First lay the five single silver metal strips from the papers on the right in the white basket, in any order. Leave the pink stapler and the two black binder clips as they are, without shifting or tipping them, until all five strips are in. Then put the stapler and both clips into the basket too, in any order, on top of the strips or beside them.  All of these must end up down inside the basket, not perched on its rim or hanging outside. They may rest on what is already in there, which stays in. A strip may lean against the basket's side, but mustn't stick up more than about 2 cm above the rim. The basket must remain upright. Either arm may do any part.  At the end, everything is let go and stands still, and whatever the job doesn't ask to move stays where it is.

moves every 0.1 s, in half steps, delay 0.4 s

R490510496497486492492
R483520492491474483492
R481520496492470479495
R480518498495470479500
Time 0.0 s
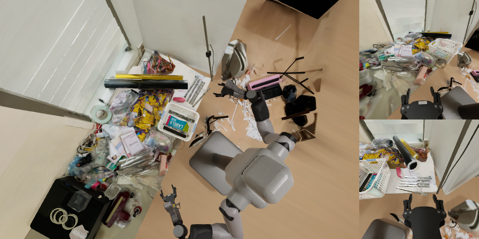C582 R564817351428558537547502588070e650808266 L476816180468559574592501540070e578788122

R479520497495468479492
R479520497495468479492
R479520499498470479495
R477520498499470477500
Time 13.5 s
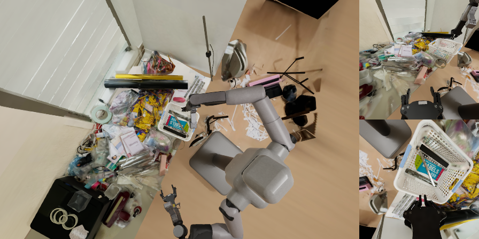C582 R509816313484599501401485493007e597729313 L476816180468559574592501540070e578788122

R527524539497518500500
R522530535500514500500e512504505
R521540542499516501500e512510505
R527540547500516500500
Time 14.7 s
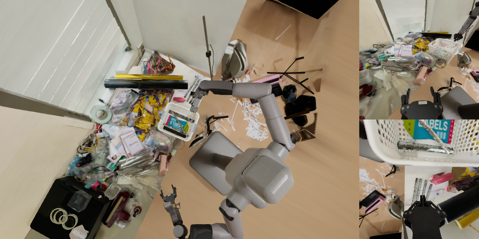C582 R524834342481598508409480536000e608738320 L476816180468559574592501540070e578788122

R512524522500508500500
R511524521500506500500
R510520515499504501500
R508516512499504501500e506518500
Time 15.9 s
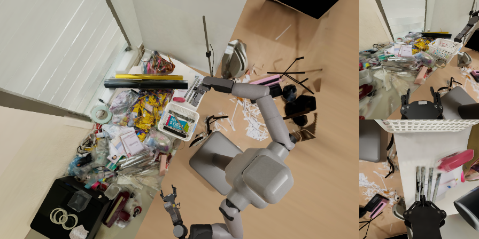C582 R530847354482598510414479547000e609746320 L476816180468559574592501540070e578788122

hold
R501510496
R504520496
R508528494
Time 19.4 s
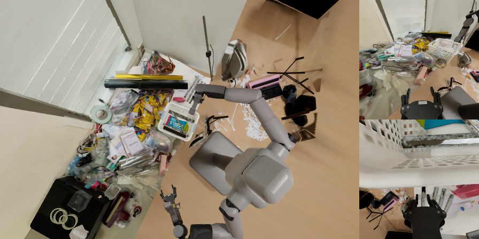C582 R531852336500600500410500544025e599749315 L476816180468559574592501540070e578788122

R499504499500500500487
R500504497499500501487
R500490497
R500478497
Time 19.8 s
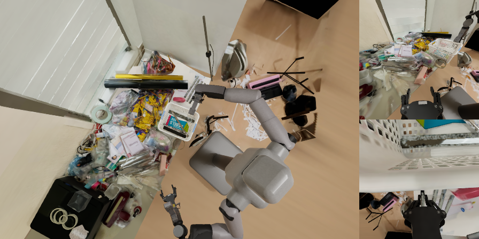C582 R530852336500600500410500544014e599749315 L476816180468559574592501540070e578788122

R499458499
R496446499
R494464500
R494486500
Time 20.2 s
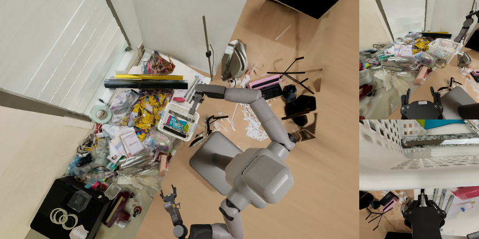C582 R531850336500600500410500544014e600748315 L476816180468559574592501540070e578788122

hold
hold
hold
hold
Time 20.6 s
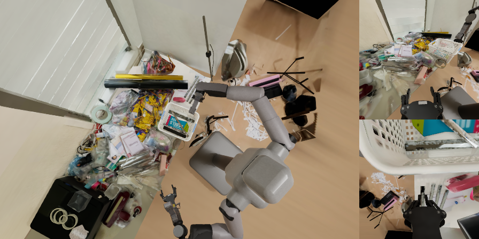C582 R531844336500600500410500544014e601743317 L476816180468559574592501540070e578788122

R494454489500494500490
R488408478501488501490
R479386475504484504490
R481392474503484503490
R477416463503478503490
R471434454504474504490
R470464442504470504490e481458485
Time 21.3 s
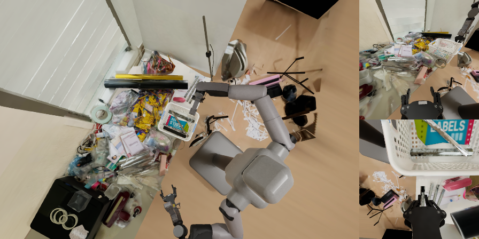C582 R529830331500600500407500538014e603737317 L476816180468559574592501540070e578788122

R467482436502466504490e474464481
R481494458503476500490
R477498457503478503490
R472500444504470504490
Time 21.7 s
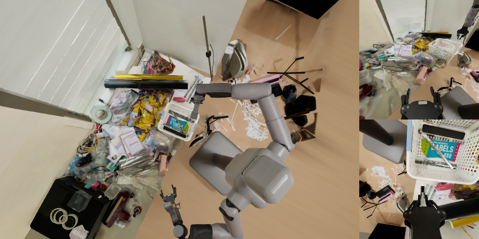C582 R525817324498600501403498524014e603729317 L476816180468559574592501540070e578788122

R477500451503476503490
R476500450500476503490e474480478
R470500442502470504490e468478473
R477498454504476501490
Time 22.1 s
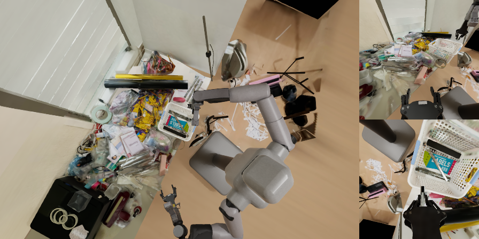C582 R520816314496600502400496505014e599724314 L476816180468559574592501540070e578788122

R477500454503476503490
R471500446502470504490
R476500450500476503490
R477502448500476503490
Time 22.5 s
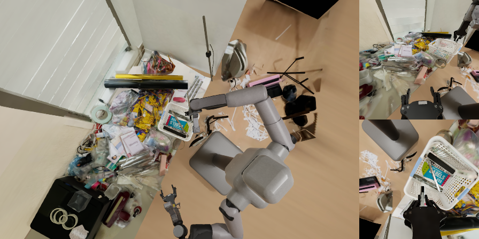C582 R515816302493600501401493487014e594722310 L476816180468559574592501540070e578788122

R471502440502470504490e471494473
R476502450500476503490e474492475
R479514461501480501490
R477528460502478504490
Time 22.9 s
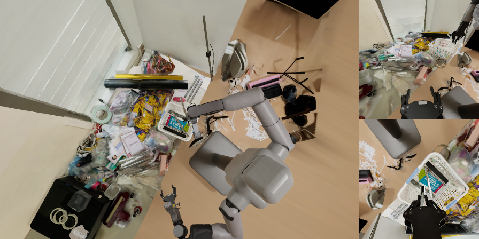C582 R510816292491600501406492467014e589721306 L476816180468559574592501540070e578788122

R486554465500482503490
R497572483500492500490
R501560493
R503560494e492554503
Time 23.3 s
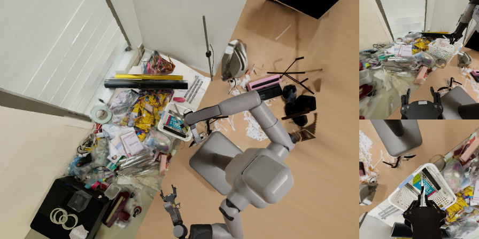C582 R505818282488599499413489451014e584722302 L476816180468559574592501540070e578788122

R499564499e493562504
R504568493
R501540496
R501532499
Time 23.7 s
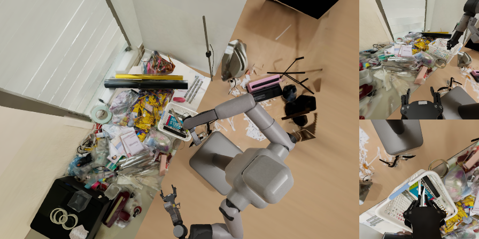C582 R504828280488599499415489448014e581727301 L476816180468559574592501540070e578788122

R500532500
R503536497e500540500
R500528497e501540501
R501524496
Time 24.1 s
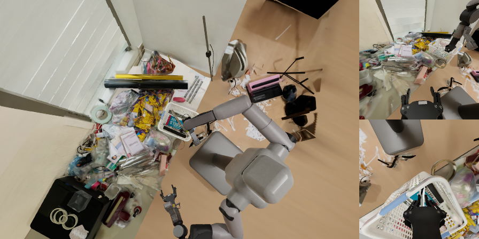C582 R504838280488599499415489449014e580737301 L476816180468559574592501540070e578788122

R500518500
R500516500
R500516500
R500518497
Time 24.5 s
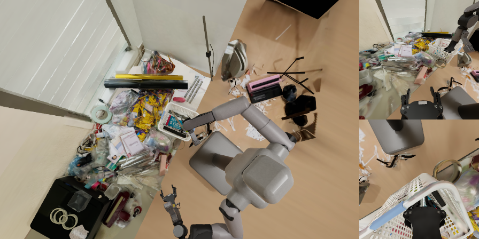C582 R504843280488599499415489448014e580741301 L476816180468559574592501540070e578788122

R500516497e503526500
R501510499500498500514e504522501
R501506496499500499512
R500502500500500500509
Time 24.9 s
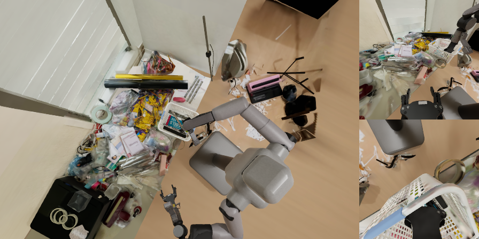C582 R504847280488599499415489449014e580744301 L476816180468559574592501540070e578788122

hold
hold
hold
hold
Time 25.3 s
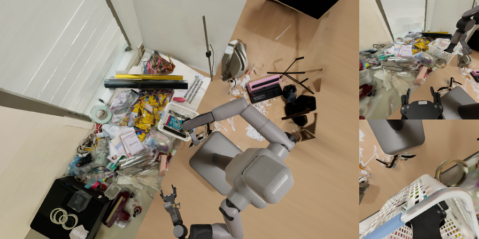C582 R504848280488599499415489448025e581746301 L476816180468559574592501540070e578788122

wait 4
R500456500
R500410500
R493382504
R495382506
R499400516501506501500
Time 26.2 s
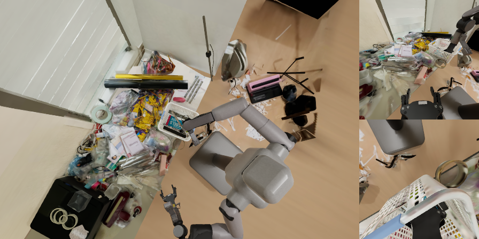C582 R504847279488599499415489448025e581745301 L476816180468559574592501540070e578788122

R502416527499512501500
R510446545499520501491
R513466559500528503491
R521486566499532501494
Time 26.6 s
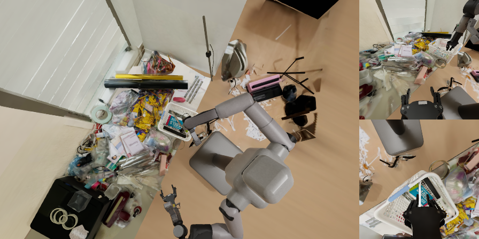C582 R505824280488599499414489449025e585734305 L476816180468559574592501540070e578788122

R522494570497532503500
R516498548499520501500e522478512
R516500548499522501492e520476508
R518498563499530501492
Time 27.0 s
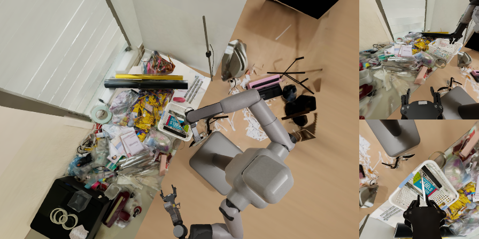C582 R507816290487599500407488466016e590729309 L476816180468559574592501540070e578788122

R516498550499522501500
R515500549499522501500
R519500559499528501500
R516500548499522501500e519488506
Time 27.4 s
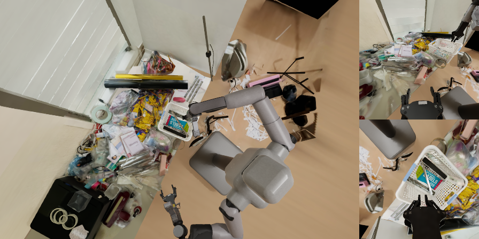C582 R510816300485599500403486481010e595727312 L476816180468559574592501540070e578788122

R516504548499522501493e517490508
R518506563500526503493
R515506549500520503500
R516518545500518500500
